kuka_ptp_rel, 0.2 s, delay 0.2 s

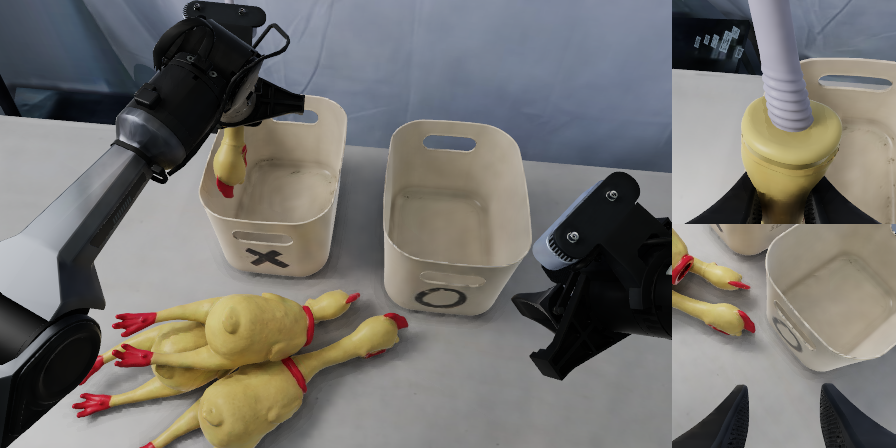R joints 7 79 -64 29 51 -58, 336 -172 244, 47 41 -78, 77 -63 13, 42. L joints -21 133 -135 24 66 -30, 570 173 222, 63 19 -75, 14 -98 -13, 19. Camera 71 -16 651, 61 8 -79, 12 -99 0

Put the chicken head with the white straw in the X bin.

R: GRIP(42.3)
L: PTP_REL {A1 -0.03, A2 2.78, A3 -0.75, A4 1.24, A5 -1.18, A6 -0.63}
L: GRIP(0.0)
